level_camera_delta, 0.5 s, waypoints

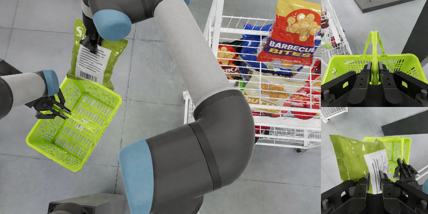R -194 919 399, -19 95 -25, -47 -31 -82, 17. L -340 1131 236, 64 67 -38, -51 0 -86, 12. Camera 1911, 0 97 22, 100 0 0

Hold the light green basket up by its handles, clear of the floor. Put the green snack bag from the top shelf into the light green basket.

R454643487491509501499 L500500500500500500488
